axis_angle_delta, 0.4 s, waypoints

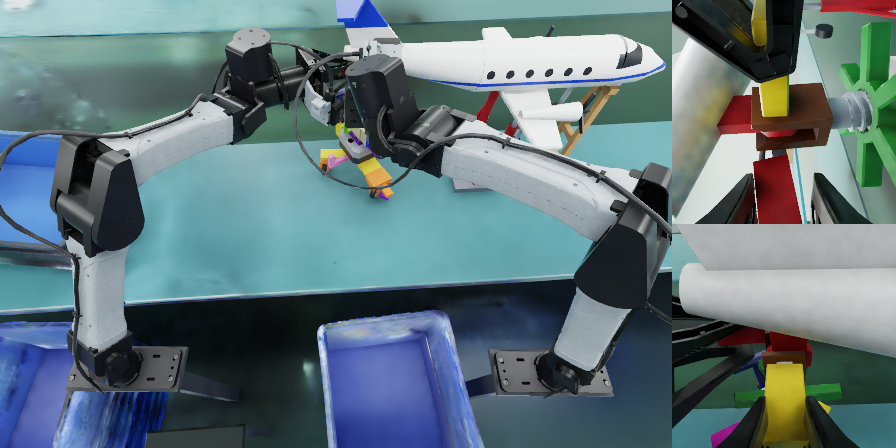R 437 -54 287, 94 9 -33, 8 -100 -4, 19. L 496 -13 281, 44 -90 -6, -2 6 -100, 29. Camera -85 -3 714, 49 1 -87, 1 -100 -1

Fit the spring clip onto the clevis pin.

right position: 0.5 -1.2 -0.1; rotation: -0.41 0.18 -0.89 2.2; gripper: 3.8
left position: -2.4 4.5 0.8; rotation: -0.51 -0.55 -0.66 0.4; gripper: 3.0
